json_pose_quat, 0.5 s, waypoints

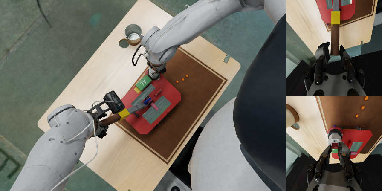R 356 -152 137, 0 1 -100, -99 12 0, 20. L 369 150 250, -8 -19 -98, -96 29 2, 28. Camera 224 105 1109, 10 -14 -98, -80 -60 0
{"right": {"position": [0.356, -0.152, 0.137], "rotation": [0.004, -0.663, 0.749, 0.004], "gripper": 0.020}, "left": {"position": [0.369, 0.150, 0.250], "rotation": [0.092, 0.592, -0.799, 0.053], "gripper": 0.028}}

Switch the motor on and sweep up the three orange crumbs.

{"right": {"position": [0.355, -0.157, 0.136], "rotation": [0.002, -0.660, 0.751, 0.002], "gripper": 0.034}, "left": {"gripper": 0.022}}
